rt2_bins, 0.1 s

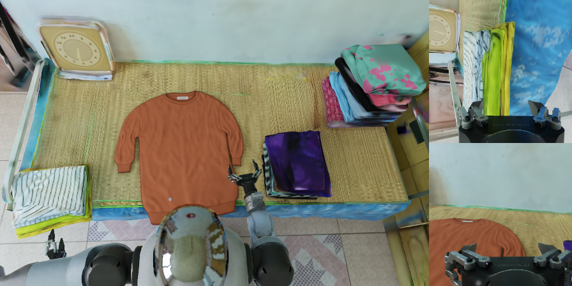R 417 -206 166, 95 16 -27, 17 -99 2, 103. L 137 584 28, 87 28 -41, -39 -13 -91, 77. Camera 0 -9 1318, 40 -7 -91, -3 -100 6

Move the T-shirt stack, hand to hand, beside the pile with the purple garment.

0 128 128 128 128 128 128 0 128 125 128 132 115 129 35
